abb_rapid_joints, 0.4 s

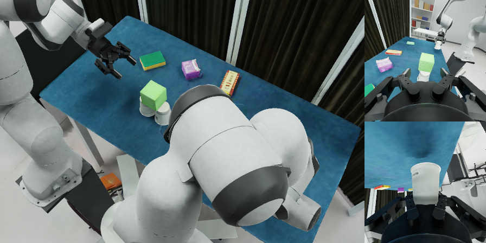R joints 6 7 -33 -157 63 108 -23, 309 -212 107, 9 88 -47, -98 16 11, 51. L joints -2 9 35 -142 -58 95 98, 385 267 177, 8 -90 -42, -97 -17 19, 85. Camera -84 -366 1062, 41 33 -85, 62 -78 0
T_ROB_R: MoveAbsJ [5.7,7.2,-33.0,-157.3,63.2,107.6,-23.3], vmax, fine, tool0;
T_ROB_R: g_MoveTo 50.5;
T_ROB_L: MoveAbsJ [-2.0,8.9,35.0,-141.8,-57.5,95.1,98.3], vmax, fine, tool0;
T_ROB_L: g_MoveTo 84.9;

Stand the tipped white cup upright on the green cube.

T_ROB_R: MoveAbsJ [5.5,-3.2,-34.8,-157.4,61.6,99.0,3.9], vmax, fine, tool0;
T_ROB_R: g_MoveTo 51.0;
T_ROB_L: MoveAbsJ [-0.2,9.0,35.6,-139.0,-63.5,85.0,76.7], vmax, fine, tool0;
